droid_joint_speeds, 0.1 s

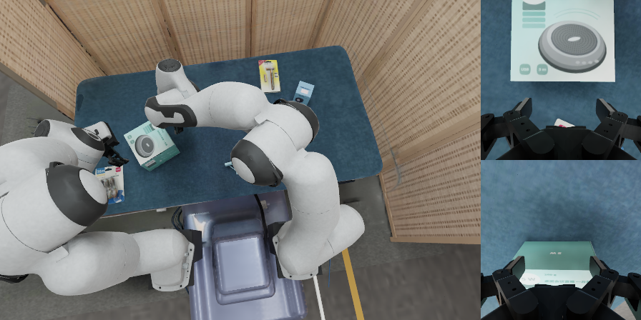R joints 25 35 17 -99 8 136 49, 497 220 125, -12 23 -96, -87 -48 -1, 85. L joints 6 0 23 -150 -28 147 69, 389 426 122, 13 -23 -97, -88 -48 0, 85. Camera 20 -35 1074, 30 -2 -95, -8 -100 -1

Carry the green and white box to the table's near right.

[-0.02, 0.00, 0.02, -0.01, -0.02, 0.01, 0.01, 0.00, 0.00, -0.03, 0.00, -0.03, 0.00, -0.01, -0.01, 0.00]
